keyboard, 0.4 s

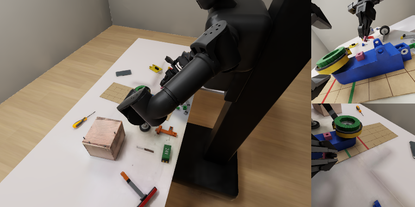R 56 749 896, -61 78 -13, 64 58 50, 15. L -77 724 766, 21 41 89, -52 81 -25, 99. Camera 851, 0 73 68, 100 0 0

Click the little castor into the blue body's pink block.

R> a12 r9 s20 i10 q9 j10 x15 L> d1
